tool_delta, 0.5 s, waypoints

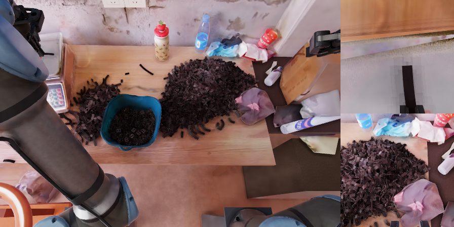R 323 317 308, -2 88 48, 100 0 3, 21. L -525 608 571, 0 100 0, 8 0 -100, 9. Camera 750, 1 90 44, 100 -1 0

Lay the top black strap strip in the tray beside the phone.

R500500500500500500501 L500500507500500500491
